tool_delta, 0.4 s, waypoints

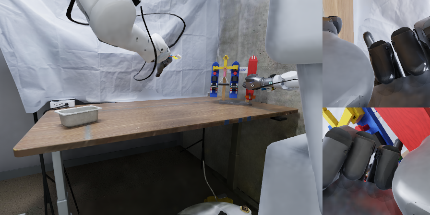R 606 55 1167, 32 -38 87, 93 -2 -36, 49, tips -75 -137 221, -75 -198 222, -31 -144 124, -10 -148 122, 4 -150 111. L -20 -2 939, -49 58 65, 26 -61 75, 36, tips -53 139 227, -51 184 228, -23 143 133, -3 147 129, 11 154 117. Camera 228, 0 20 98, 100 0 0

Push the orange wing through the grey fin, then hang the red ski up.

R488499495500500500455t500500500i500501500 L500500500500500500502t500500500i500499500m500500500
